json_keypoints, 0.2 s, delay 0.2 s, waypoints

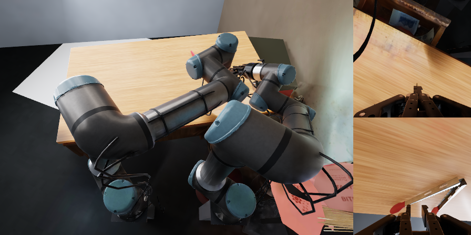R 618 -258 70, 68 40 -61, -51 86 0, 24. L 455 -141 51, 0 0 -100, -60 80 0, 1. Camera -93 27 783, 50 0 -87, 2 -100 2
{"right": {"points": [536.5, -306.6, 143.5, 629.2, -277.0, 69.8, 606.7, -239.3, 69.8]}, "left": {"points": [454.7, -140.7, 171.1, 448.6, -132.4, 51.1, 461.2, -149.1, 51.1]}}

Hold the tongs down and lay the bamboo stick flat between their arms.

{"right": {"points": [536.5, -306.1, 143.3, 629.3, -276.9, 69.7, 606.7, -238.9, 69.5]}, "left": {"points": [484.2, -115.0, 171.1, 476.4, -108.8, 51.1, 492.1, -121.3, 51.1]}}
